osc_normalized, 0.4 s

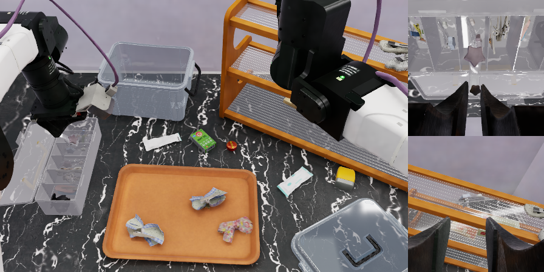R 432 -178 391, 95 -32 -1, -31 -93 17, 37. L 422 305 123, -2 -14 -99, -100 2 1, 11. Camera -115 -3 734, 65 0 -76, 1 -100 0

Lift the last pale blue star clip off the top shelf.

[0.148, -0.061, -0.039, 0.165, 0.059, -0.207, 0.23, 0.002, 0.005, -0.006, 0.000, 0.000, 0.000, 0.83]
